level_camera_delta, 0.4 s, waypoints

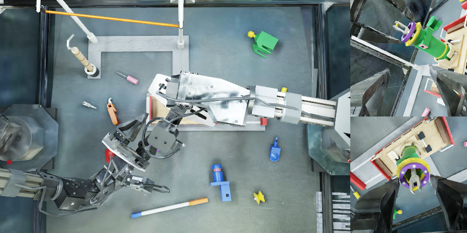R 14 658 88, 2 100 1, -87 1 50, 45. L -70 685 43, 66 4 75, 40 82 -41, 57. Camera 857, -2 100 8, 100 2 0

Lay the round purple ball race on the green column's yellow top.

R501499500500499500455 L500500500500500500501
